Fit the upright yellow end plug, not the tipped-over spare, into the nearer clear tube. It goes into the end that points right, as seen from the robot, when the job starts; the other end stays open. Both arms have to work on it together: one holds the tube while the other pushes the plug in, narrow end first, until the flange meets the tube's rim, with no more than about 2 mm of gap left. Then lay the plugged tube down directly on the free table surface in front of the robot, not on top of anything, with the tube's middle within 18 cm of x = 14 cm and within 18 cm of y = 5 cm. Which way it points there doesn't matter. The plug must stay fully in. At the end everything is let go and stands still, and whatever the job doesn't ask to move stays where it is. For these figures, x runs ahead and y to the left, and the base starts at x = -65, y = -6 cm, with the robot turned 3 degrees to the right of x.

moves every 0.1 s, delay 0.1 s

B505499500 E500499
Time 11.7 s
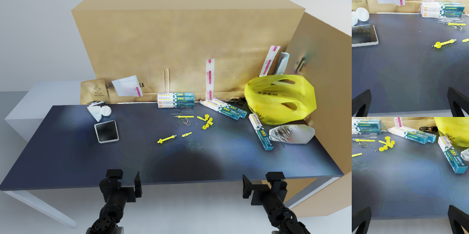C546 R576652323498536593600499502089e573641164 L456653325501535594600497500089e462642166 E500547

R504500500 B510499500
R504500500 L500502500 B515498500
R503500500 B518497500
B520497500
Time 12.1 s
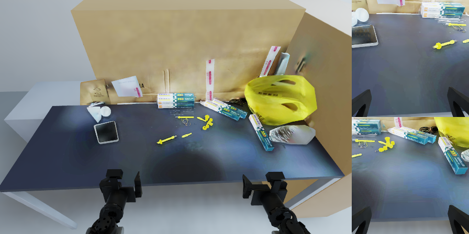C546 R576652324498536593600499502089e573641165 L456653325501535594600497500089e462642166 E500547

B520496500
B520496500
B520496500
B520497500
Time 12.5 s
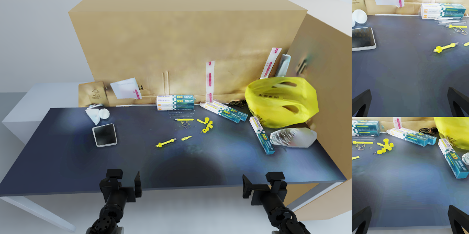C546 R577654323498536593600499502089e573643164 L456656325501535594600497500089e463644166 E500547

B520497500
B520497500
B520496500
B520496500
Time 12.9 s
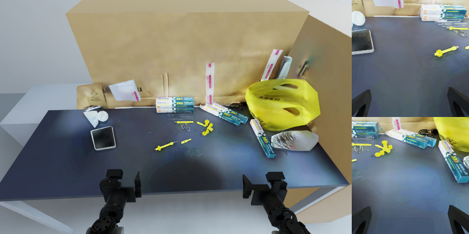C546 R577655324498536593600499503089e574644165 L457657325501535594600497501089e464645166 E500547

B519496500
B519497500
B519497500
B520497500
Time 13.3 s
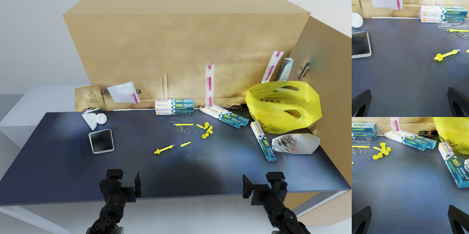C546 R580657319500536593600499501089e574647160 L460659323502535594600497499089e464648163 E500547

B520496500
B520496500
B520496500
B520496500
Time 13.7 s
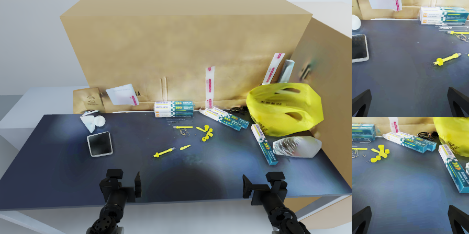C547 R574655321499536593600499502089e569644162 L454656324502535594600497500089e459645164 E500547

B520497500
B520497500
B520497500
B520497500
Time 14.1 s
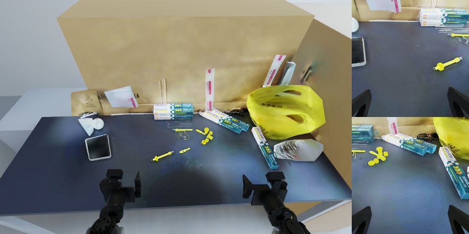C546 R577658322498536593600499502089e573648163 L457660324501535594600497500089e463649165 E500547

B520496500
B520496500
B520496500
B519496500
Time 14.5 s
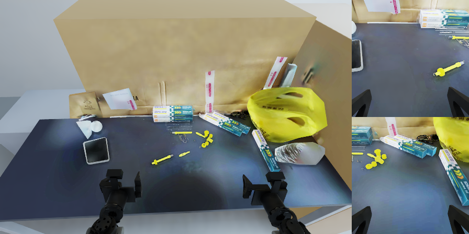C546 R575653326497536593600499504089e574642167 L455655326500535594600497502089e463643167 E500547

B519497500
B519497500
B520497500
B520496500
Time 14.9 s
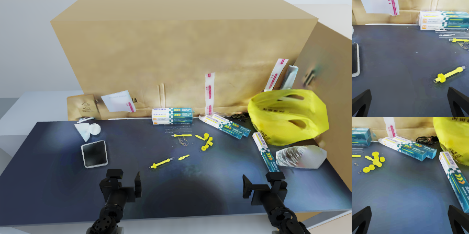C546 R577659324498536593600499502089e573648165 L456660326501535594600497500089e463649167 E500547

B520496500
B520496500
B520496500
B520497500
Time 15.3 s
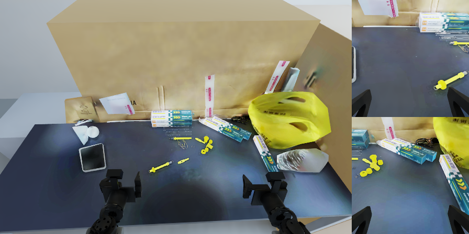C546 R574652324499536593600499502089e569642165 L454654327502535594600497500089e459642167 E500547

B520497500
B520497500
B520496500
B515497500
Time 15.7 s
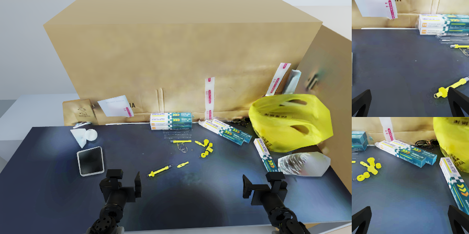C546 R581654327499536593600499501089e575643167 L460655330502535594600497499089e465644170 E500547

B510498500
B505499500
hold
hold
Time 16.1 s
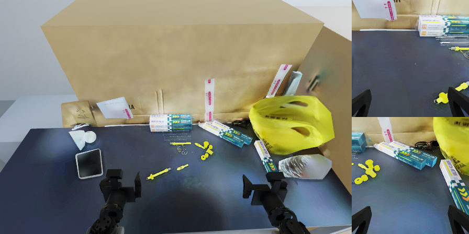C546 R572655319500536593600499501089e566644161 L452656323502535594600497499089e455645164 E500547

hold
R499500502500499499500 L505500505499503501500
R498501505499497497500 L510501511499505503500
R497500509498495495500 L518501521498509505500
R498501511498493493500 L521500528498512507500
R498500509499495495500 L515499523499510505500
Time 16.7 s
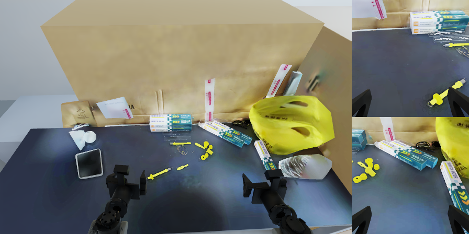C546 R572654321498537593600495505089e569645163 L458658328509538592599500490089e451647169 E500547

R499502509499495495500 L513498523500509506500
R497503510498493494500 L519502524499511507500
R496503510498493494500 L522504525498512506500
R499500512499493493500 L517498529500511506500
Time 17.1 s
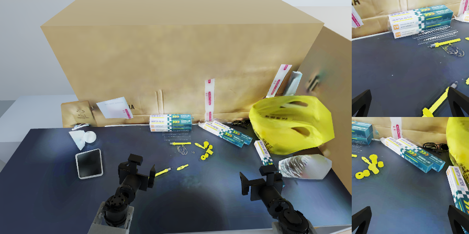C546 R570655325492539592598489514089e577646167 L467659336521541589596507474089e443650181 E500547

R498501512499492493500 L518498530500512507500
R499502512499493493500 L520499527500512506500
R498502512499493493500 L518500528500512506500
R497502512499492493500 L518500530501512507500
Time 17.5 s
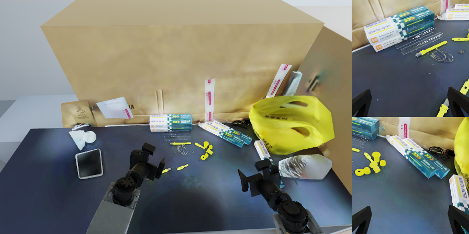C546 R569656329487541590595480523089e586646173 L476659346533543584590514458089e435652196 E500547

R497501511499493494500 L517502526501511506500
R500501513499492493500 L517498527499511507500
R498502515499490492500 L517498527497513510500
R497503517499489491490 L517498527496514512489
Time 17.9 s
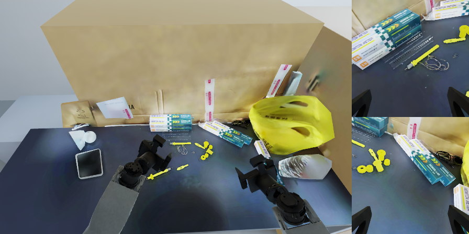C546 R567657333480544587590473534089e595646180 L485661355543548577579521443089e428651211 E500547

R499501518500489490490 L512495529496514513489
R498501518501489491489 L511496528495514513488
R498500518501489491495 L512497528494515513495
R498501518498491491492 L514498528494516512490e485476561
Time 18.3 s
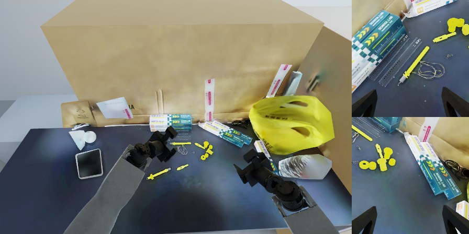C546 R565658340472548583580463548075e607644190 L493662363548560563562527427074e421646231 E500547

R498500518495492491495 L514497530494517512493e489473563
R499499519493493490492 L515498531494518513490e494471565
R500499519493493490494 L517499532494519513494e499468566
R501498519493493491491 L515499528492516516490e503467564
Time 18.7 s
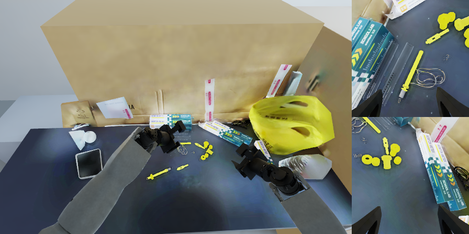C546 R562660345468559575568459561064e615641203 L500664369551571548543527414061e419639249 E500547

R501498519493493491495 L512500524491512520493e506466562
R500499520493493491492 L510498522491509522489e510465560
R500498520494492491495 L509498520490508523493e514463559
R502497521494492492491 L510498519490508523490e520462558
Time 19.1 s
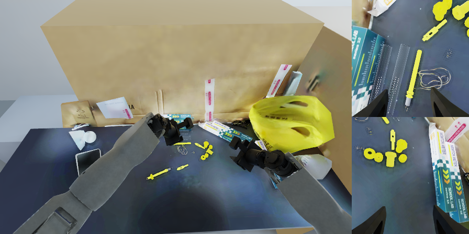C546 R560662351467570563556460573053e622637218 L503667374541584534526525407047e420630266 E500547

R502497520493493492494 L512497518489507523494e526462556
R502497521493493492494 L512498517489507523493e531461554
R500496521494492493500 L513497517489507522500e536461551
R501496520495493494500e499489534 L512497516489507521500e540462547
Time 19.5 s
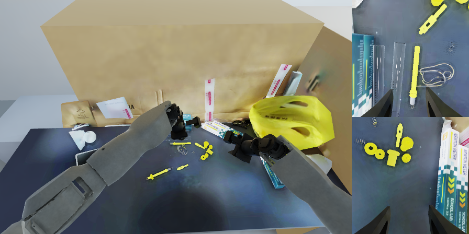C546 R559663356468580550542465584044e626631233 L506669377521596519512517402037e427620281 E500547

R502496519495493494500e497490530 L512498515489507520500e544464542
R499498514496495496500 L511500514493505513500e536477527
R499498510498497498500 L511500512498502505500e524491512
R498498506499497499500 L508504505
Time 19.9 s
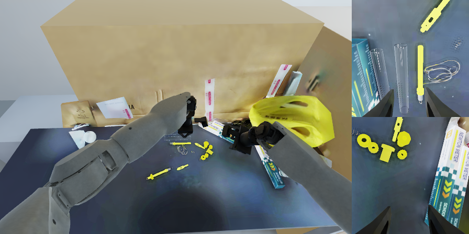C546 R561663362471586542533468589043e626627243 L510670382501600508501508400036e440610294 E500547

R498501502499497499500 L501511500
R499501503499498498500 L499510500
R500500504 L501508501
R499498505499498499500 L503507501
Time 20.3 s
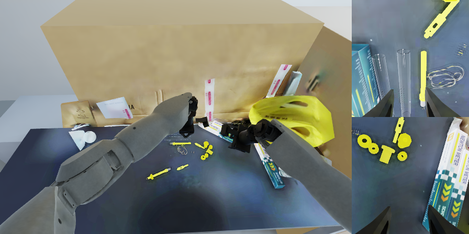C546 R559663363470587539529469591043e626626246 L510673382500600507502507400036e443610294 E500547

R499499504 L505506500
R501498504e495502503 L504504499
Re495503501 L502502500
R497503498
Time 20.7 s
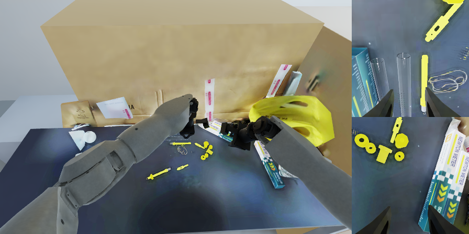C546 R560662364471588538528469591043e625625248 L511675383500600507502507400036e444611294 E500547

R499502499
hold
hold
hold
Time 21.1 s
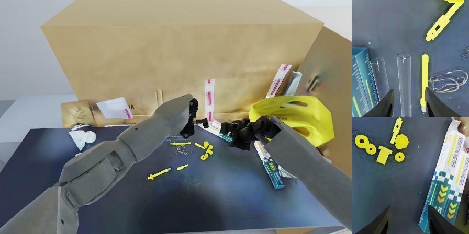C546 R560662364471588538528469591043e625626247 L511675383500600507502507400036e444611294 E500547

hold
hold
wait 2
L498503501
L496507502
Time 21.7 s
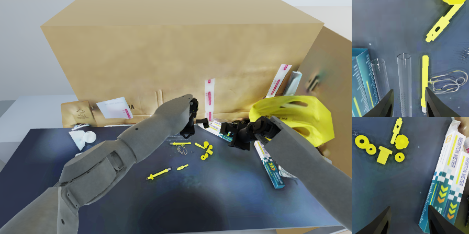C546 R559662364470588538528469591043e625626247 L511675383500600507501507400036e445611294 E500547

L495512504
L495515503499499501500
L497513502
L501510501
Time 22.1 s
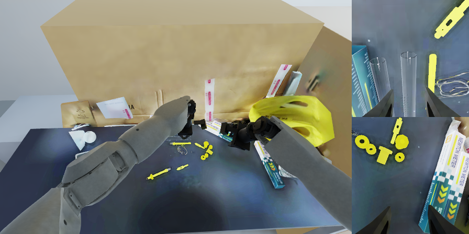C546 R559662364470588538528469591043e625626247 L508679385499600507502507400036e446612293 E500547

L502508501
L502507500
L502507500e507506496
L501505500e506506496
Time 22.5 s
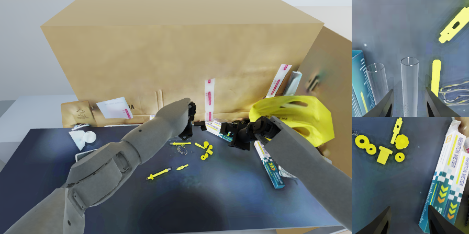C546 R559662364470588538528470591043e625626247 L509682385499600507502507400036e449612293 E500547

L502507498
L503508498
L501505499500500500465
L501502499500500500465
